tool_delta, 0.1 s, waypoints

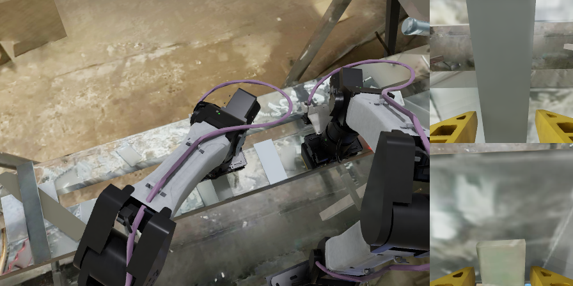R 239 791 290, -1 100 -2, 95 2 32, 42. L 3 789 267, -4 100 8, 94 2 33, 46. Camera 804, 0 92 38, 100 0 0

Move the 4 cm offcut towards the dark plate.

R501501496498500500499 L499499503500501500499
